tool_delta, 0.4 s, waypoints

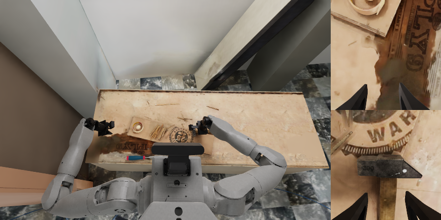R 244 1325 443, -15 99 -1, -7 0 100, 47. L -419 1233 416, 42 91 6, 15 -1 -99, 39. Camera 1378, -1 90 43, 100 1 0

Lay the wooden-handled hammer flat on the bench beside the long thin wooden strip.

R499501517500500500501 L499499498500500500502
